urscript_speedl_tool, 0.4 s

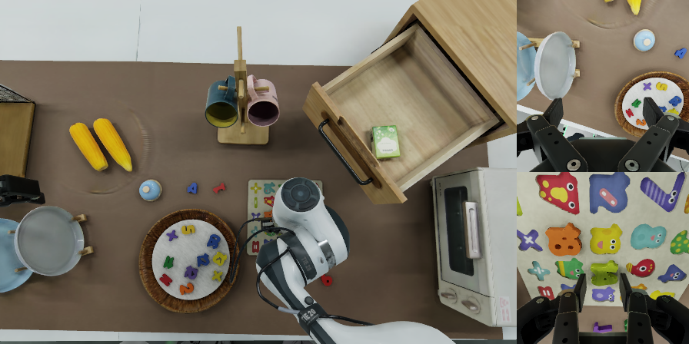R 75 826 -48, 0 97 -24, 100 1 3, 41. L -433 504 10, -1 100 -10, 94 4 34, 87. Camera 859, 0 99 15, 100 0 0

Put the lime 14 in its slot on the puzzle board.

speedl(in_tool([-0.001, 0.000, 0.000, -0.01, 0.35, -0.01]), a=5) # right
rq_move(251) # right
speedl(in_tool([0.000, 0.000, 0.000, 0.00, 0.00, 0.00]), a=5) # left
rq_move(0) # left
